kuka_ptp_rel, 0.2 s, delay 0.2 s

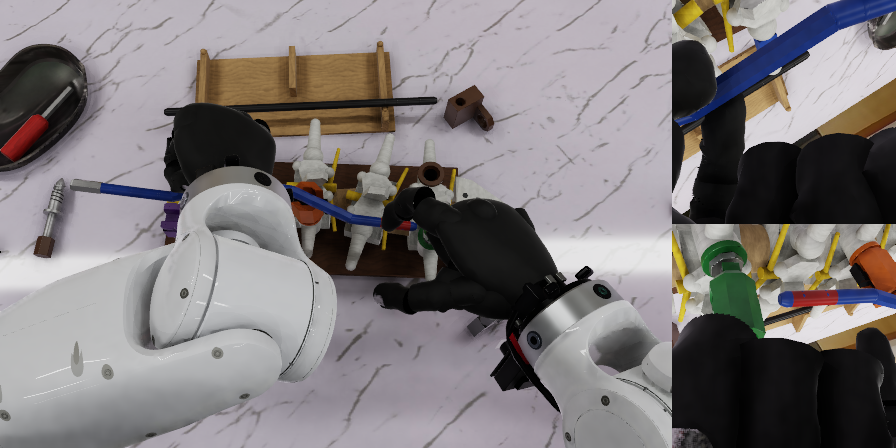R joints -71 -27 19 -127 -8 29 -24, 323 -48 155, 3 85 -53, -98 12 14, 50, tips -30 -107 212, -18 -171 208, -24 -125 103, -9 -127 94, 10 -120 89. L joints 60 -58 -21 -117 109 43 -84, 404 108 139, 6 3 -100, 96 29 6, 7, tips 5 153 189, 5 157 181, -15 136 94, 0 135 82, 16 127 79. Camera 151 -2 700, 35 2 -93, 0 -100 -2

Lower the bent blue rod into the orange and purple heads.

R: GRIP(52.7)
L: PTP_REL {A1 0.89, A2 -2.82, A3 -0.91, A4 1.57, A5 2.85, A6 -1.54, A7 -1.72}
L: GRIP(0.0)
